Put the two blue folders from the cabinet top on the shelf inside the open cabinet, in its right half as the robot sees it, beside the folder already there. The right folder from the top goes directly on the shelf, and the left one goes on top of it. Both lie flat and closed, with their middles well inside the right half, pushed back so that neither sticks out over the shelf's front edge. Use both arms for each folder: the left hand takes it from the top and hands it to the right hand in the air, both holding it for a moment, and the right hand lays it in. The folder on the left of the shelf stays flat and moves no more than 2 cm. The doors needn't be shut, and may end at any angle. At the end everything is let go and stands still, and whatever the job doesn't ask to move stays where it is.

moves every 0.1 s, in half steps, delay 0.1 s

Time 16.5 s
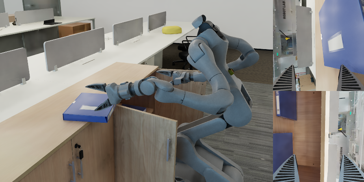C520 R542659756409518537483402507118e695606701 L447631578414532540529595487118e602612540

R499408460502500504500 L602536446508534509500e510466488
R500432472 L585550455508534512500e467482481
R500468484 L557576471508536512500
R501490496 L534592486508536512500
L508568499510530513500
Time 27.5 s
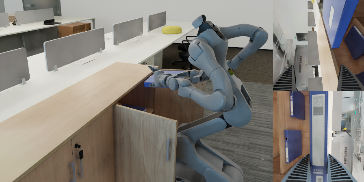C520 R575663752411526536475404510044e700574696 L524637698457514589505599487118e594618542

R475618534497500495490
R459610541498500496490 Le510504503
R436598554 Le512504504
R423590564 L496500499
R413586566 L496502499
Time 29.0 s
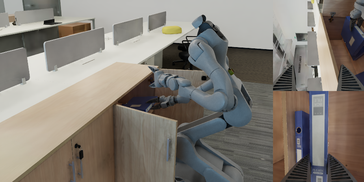C520 R521731793413532536470405512044e651647723 L524637698457514589506599487118e595619542

R386522552
R410522538 Le510502503
R431520529 Le512504504
R456522516
R471522507
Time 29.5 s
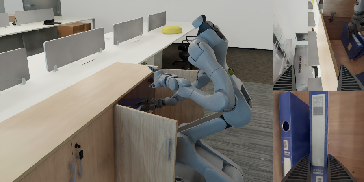C520 R501739803412532536470405512044e623653730 L524637698457514589506599487118e596619543

R483512499
R487500497e493498505
R494498495
R500496510
R499498504
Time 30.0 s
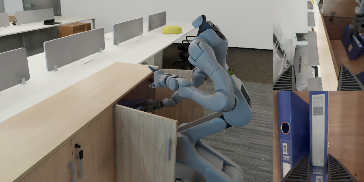C520 R499742803412531536471405512044e616652731 L524637698457514589506599487118e596619543

hold
hold
hold
R502498501498500499520
R503498500498500499520
R521502496500502500516
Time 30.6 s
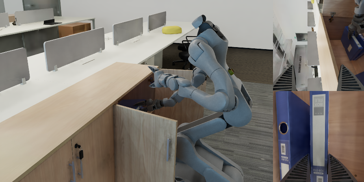C520 R498741803412531536471405512053e617652731 L524637698457514589506599487118e596619543

R533506491
R547506484
R553504481
R573500474500500497508
R586494467500500497508
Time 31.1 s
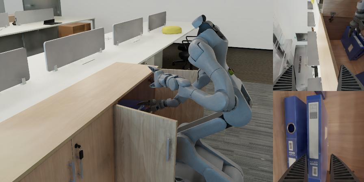C520 R506740800412530536472405512063e628652729 L524637698457514589506599487118e596619543

R608486456498498496532
R621478451498498496529
R609482454498500496527
R588490461498500496516
R549498478498500496508
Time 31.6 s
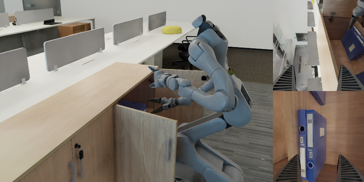C520 R529733792412531536472405512106e653646725 L524637698457514589506599487118e596619543

R520504491
R507504498
R504502501
R504502501
hold
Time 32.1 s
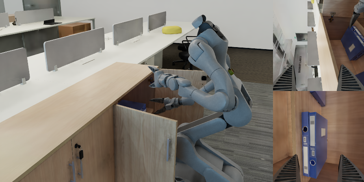C520 R533732790412532536471405512110e658644724 L524637698457514589506599487118e596619543

hold
hold
hold
hold
hold
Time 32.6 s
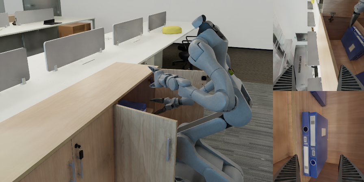C520 R533733790412532536470405512110e659644724 L524637698457514589506599487118e596619543

hold
hold
hold
hold
hold
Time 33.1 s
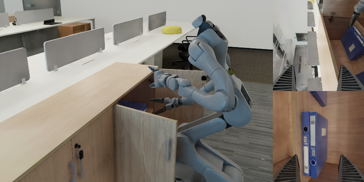C520 R533733790412532536470405512110e659644724 L524637698457514589506599487118e596619543

hold
hold
hold
hold
hold
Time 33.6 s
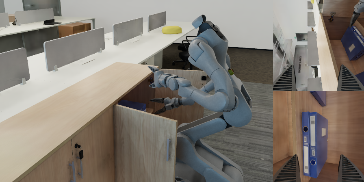C520 R533733790412532536470405512110e659644724 L524637698457514589506599487118e596619543

done
